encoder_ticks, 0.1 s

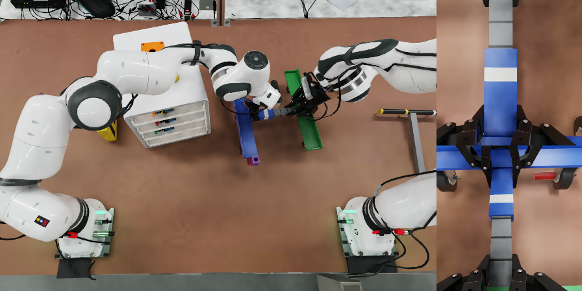R joints 7 12 12 -141 65 142 -135, 420 -272 76, -8 62 -78, 99 13 0, 30. L joints -28 59 -46 -76 43 122 5, 399 -119 81, 0 -10 -99, -99 -14 1, 39. Camera -98 20 1039, 36 0 -93, -1 -100 -1
2128,2187,2187,446,2787,3659,515,30,1732,2718,1525,1186,2533,3433,2101,39

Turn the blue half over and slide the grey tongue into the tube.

2126,2182,2188,435,2808,3669,503,0,1734,2715,1527,1183,2533,3426,2106,0
